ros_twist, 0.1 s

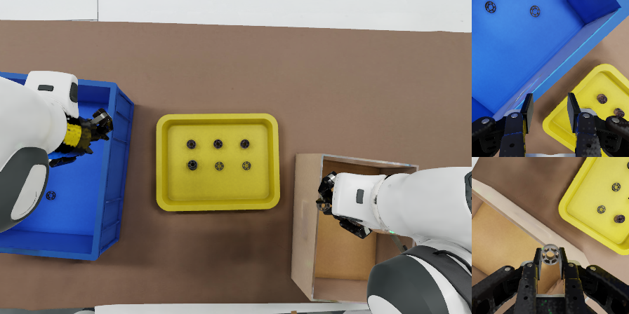R 405 -214 223, -9 18 -98, 84 54 2, 25. L 538 268 223, 2 3 -100, 65 -76 -1, 40. Camera 457 2 862, 8 -4 -100, 0 -100 4

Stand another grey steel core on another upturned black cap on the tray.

right_twist: {linear: {x: 0.050, y: 0.133, z: -0.045}, angular: {x: 0.02, y: 0.01, z: 0.46}}
right_gripper: {position: 0.000}
left_twist: {linear: {x: 0.011, y: 0.144, z: -0.002}, angular: {x: 0.01, y: -0.03, z: 0.54}}
left_gripper: {position: 0.040}
